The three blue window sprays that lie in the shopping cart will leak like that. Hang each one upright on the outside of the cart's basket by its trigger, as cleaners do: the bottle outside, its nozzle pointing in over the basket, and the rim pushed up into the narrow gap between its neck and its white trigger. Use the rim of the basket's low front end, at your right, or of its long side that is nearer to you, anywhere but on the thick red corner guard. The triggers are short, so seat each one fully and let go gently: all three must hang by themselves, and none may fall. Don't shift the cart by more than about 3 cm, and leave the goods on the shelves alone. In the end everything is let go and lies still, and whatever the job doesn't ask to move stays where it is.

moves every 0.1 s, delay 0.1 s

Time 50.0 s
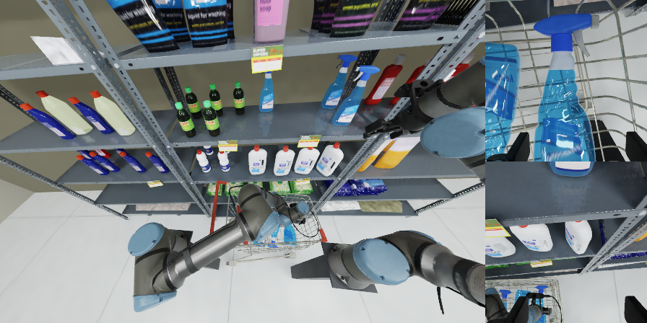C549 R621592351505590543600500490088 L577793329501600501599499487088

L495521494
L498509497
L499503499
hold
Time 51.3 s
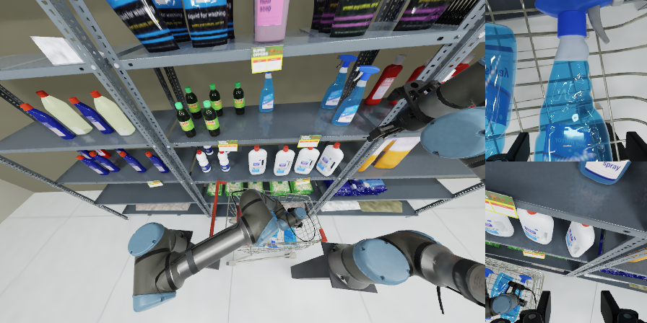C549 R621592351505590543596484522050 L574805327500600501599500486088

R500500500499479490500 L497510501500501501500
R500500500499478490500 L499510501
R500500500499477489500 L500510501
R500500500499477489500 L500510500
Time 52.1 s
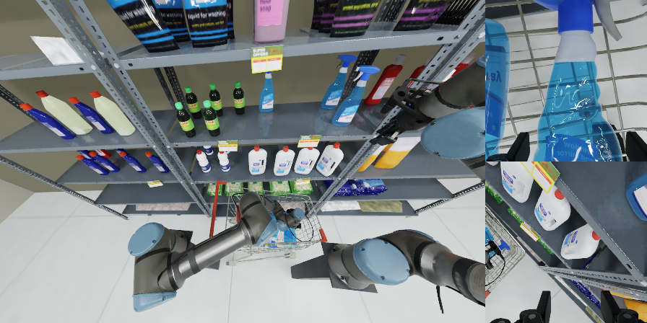C549 R621592351505590543564464568050 L573812327499600500599501485088

R500500500499481491500 L500505500
R500500500499481491500 L500505500
R500500500499480490500 L500505500
R500500500499477489500 L500504500
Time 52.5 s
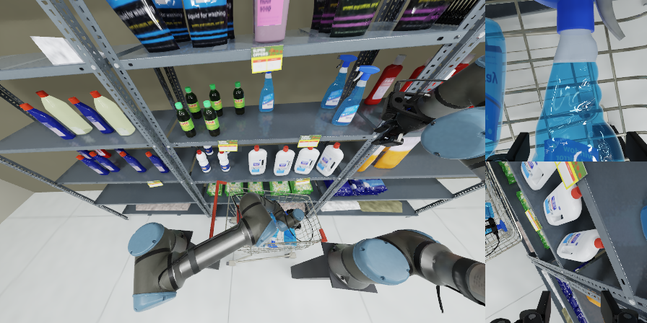C549 R621592351504590543539459582050 L573814327499600500599501485088

R500500500499480491500 L501504501
R500501500499479490500 L500503500
R500501500499478489500 L500504500
R500500500499477489500 L500503500
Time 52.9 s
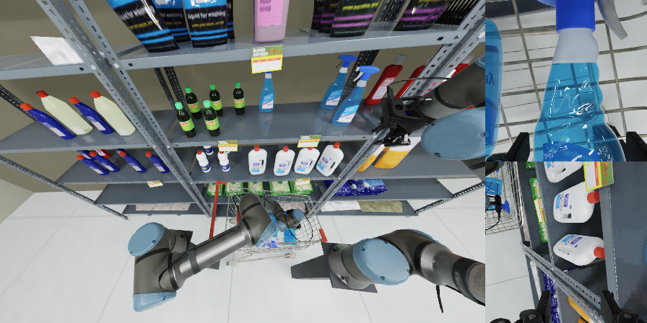C549 R621592351504590543510457590050 L573815327499600500599501485088

R500500500499481491500 L500503500
R500500500499481491500 L500502500
R500500501499481490500 L500503500
R500500500499478490500 L500503500
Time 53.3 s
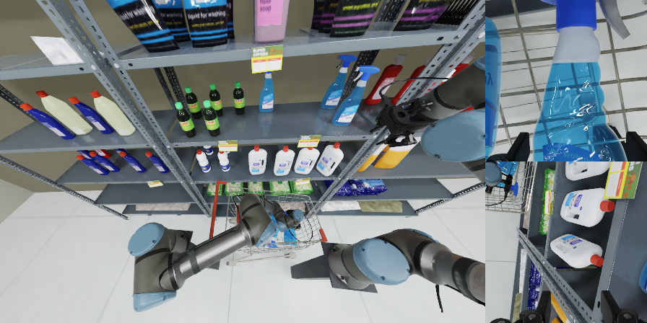C549 R621592351505590543481458589050 L573816327499600500599501485088

R499500500499479490500 L500503500
R500500500499486494500
R500500500499487493500 L500502500
R500501500499484493500 L500502500
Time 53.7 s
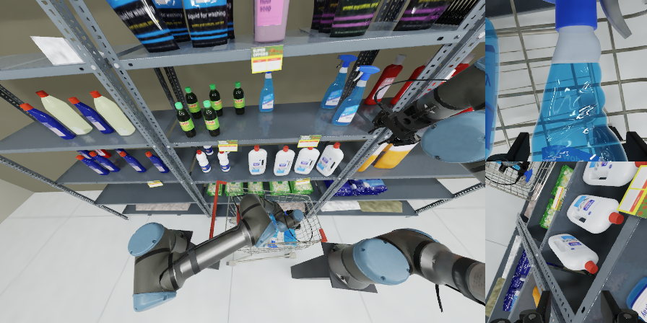C549 R621592351505590543457463582050 L573817327499600500599501485088

R500500500499479490500 L500503500
R500501500499478490500 L500503500
R500500500499487493500 L500502500
R500500500500494497500
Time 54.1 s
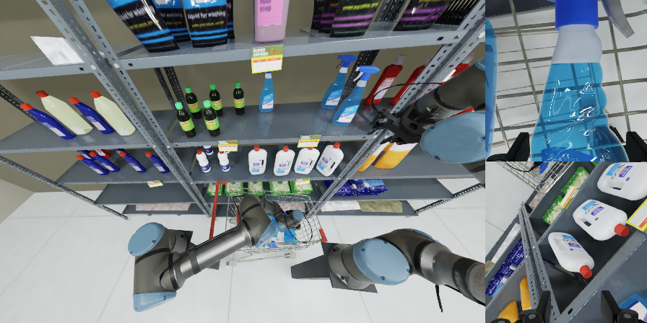C549 R621592351504590543435470570050 L573818327499600500599501485088

hold
hold
hold
hold
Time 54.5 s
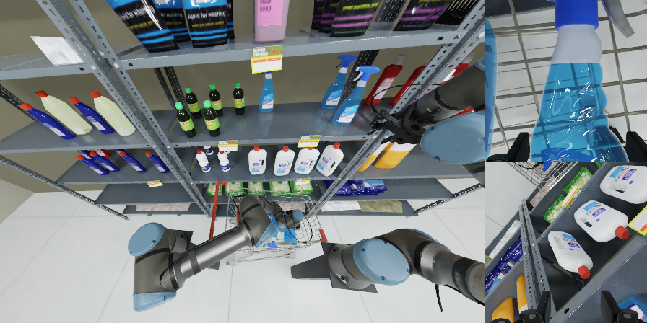C549 R621592351505590543433471569050 L573818327499600500599501485087

L500500500500500500460
L500500500500500500460
L500500500500500500460
L500500500500500499460
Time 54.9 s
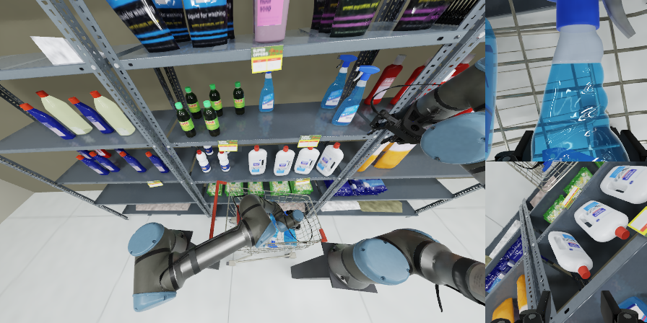C549 R621592351505590543433471569050 L573818327499600500599501485079

L500500500500500499460
L500500500500500500460
hold
hold
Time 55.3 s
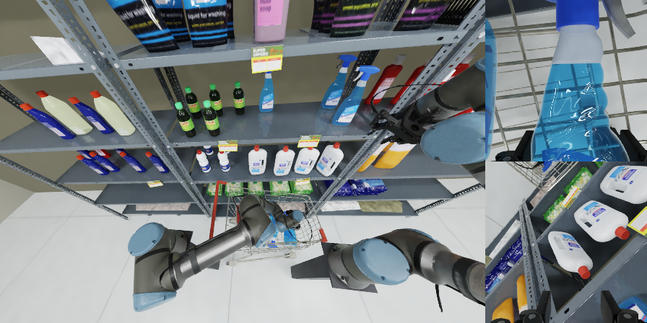C549 R621592351505590543433471569050 L573818327499600501599501485079

hold
hold
L500491500
L500481500
L500466500
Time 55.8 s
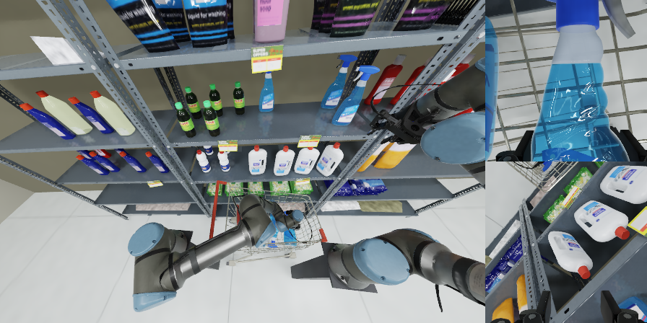C549 R621592351505590543433471569050 L573817327499600500599501485078

L503458502
L503449501
L504443502
L504437501
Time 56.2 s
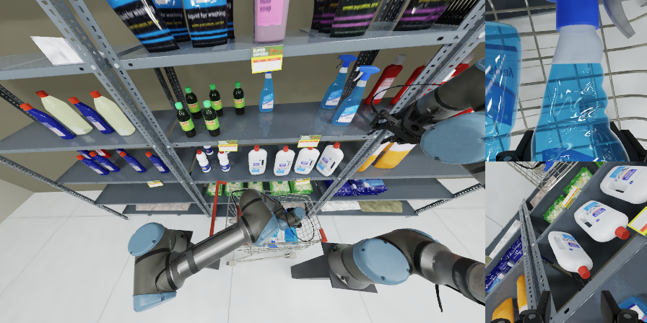C549 R621592351505590543433471569050 L573802327499600500599501485078

L503436500
L504434500502502499490
L505434499504504499490
L507437500509509497490
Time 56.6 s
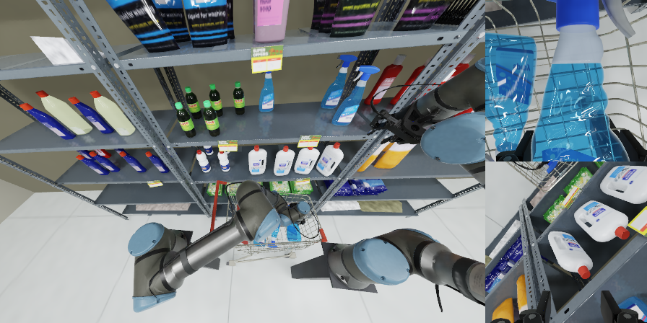C549 R621592351505590543433471569050 L573780327499600501599501484078

L508440500513512496490
L507448500516514495490
L507454499516514495490
L507463499515515494490
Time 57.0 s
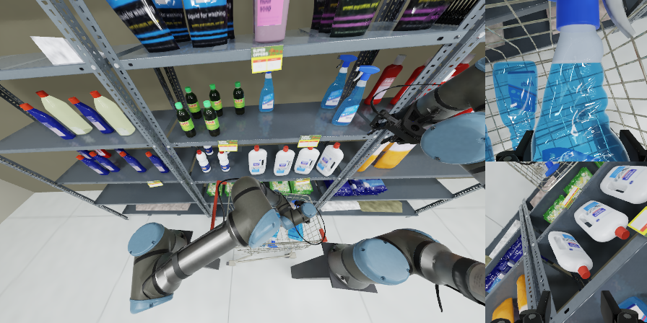C549 R621592351505590543433471569050 L575760326505598517595500470078

L507465499515515494490
L508468500515515493490
L507470499515514492490
L507472500514514491490
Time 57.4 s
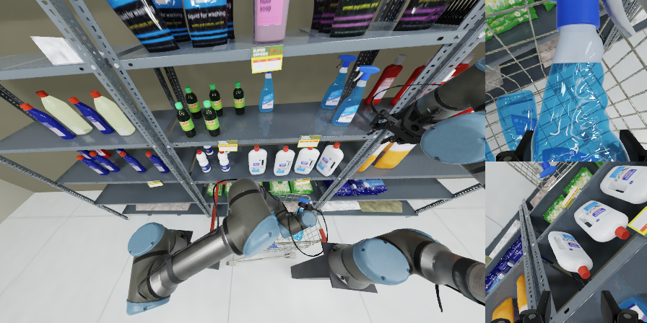C549 R621592351505590543433471569050 L578749326517593533588501453078

L507473499514514491490
L507474499513515490490
L507476498513515489490
L506478499512515489490
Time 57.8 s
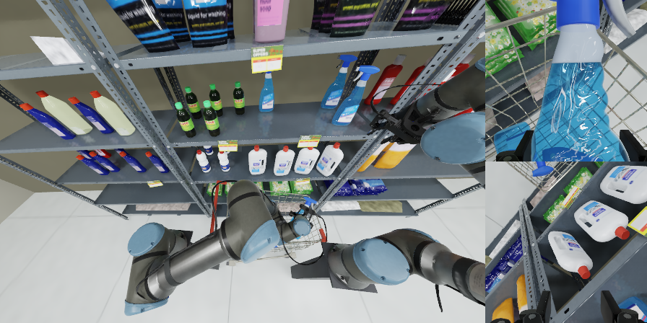C549 R621592351505590543433471569050 L580740326534583543578500437078

L507479499512514489490
L506481498511514489490
L506481499510514488490
L505482498510515487490
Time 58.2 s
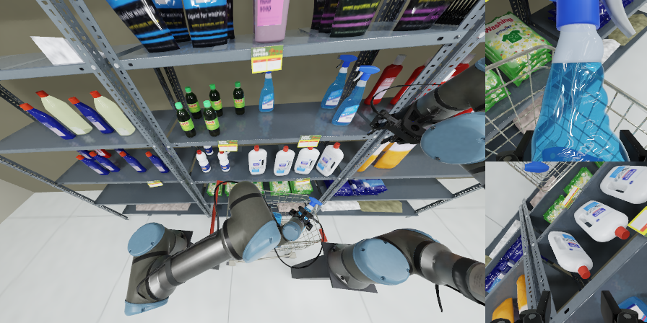C549 R621592351505590543433471569050 L582733325554570547565500424078

L505482499510515487490
L505483498509514486490
L505483499508514486490
L505483498507514485490
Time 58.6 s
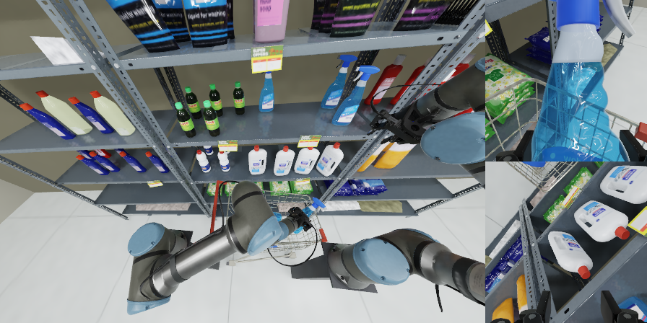C549 R621592351505590543433471569050 L584726324573554542550500414078

L504483498507515485490
L504483498506514485490
L505483499506514485490
L505482499505514485490
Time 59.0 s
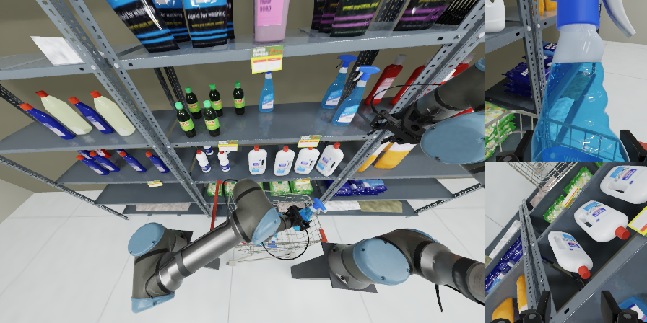C549 R621592351505590543433471569050 L585721323588536531534499406078

L504482499504515484490
L503482499503515484490
L503482499502515484490
L502482499502514484490
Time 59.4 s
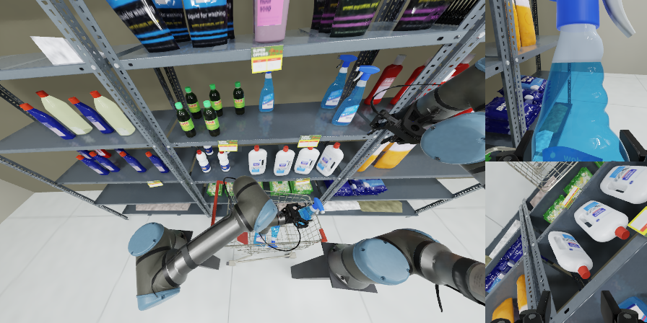C549 R621592351505590543433471569050 L587714322598516515515499401078

L501481499501514483490
L501487500501509489490
L501494501500504495490
hold
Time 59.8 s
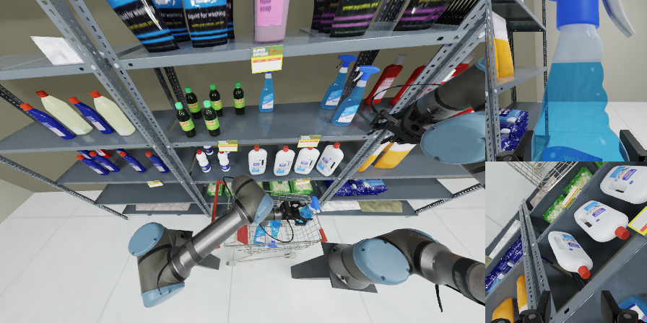C549 R621592351505590543433471569050 L587709322600499500500499400078

L500498501
hold
hold
L501498501
L501498501
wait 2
